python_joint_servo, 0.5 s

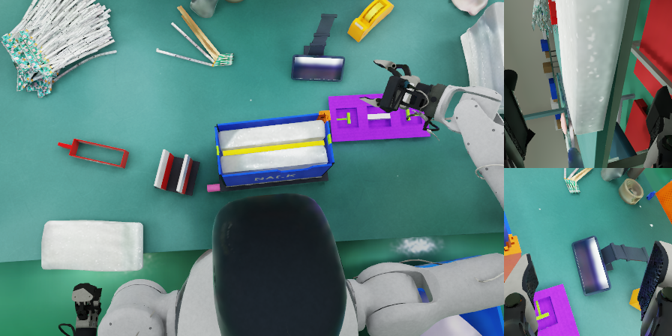R joints -118 18 112 -93 -37 -40 -23, 494 -285 343, 49 78 -38, 85 -34 40, 85. L joints -33 78 57 -73 127 47 60, 19 495 43, 97 -3 -25, -25 0 -97, 94. Camera 147 17 1279, 16 -1 -99, -6 -100 0
right.servo_j([-2.058, 0.322, 1.959, -1.619, -0.642, -0.693, -0.397])
right.gripper.move(0.085)
left.servo_j([-0.583, 1.358, 1.003, -1.269, 2.214, 0.823, 1.053])
left.gripper.move(0.094)

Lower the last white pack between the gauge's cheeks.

right.gripper.move(0.084)
left.servo_j([-0.677, 1.414, 0.927, -1.211, 2.266, 0.804, 1.125])
left.gripper.move(0.093)
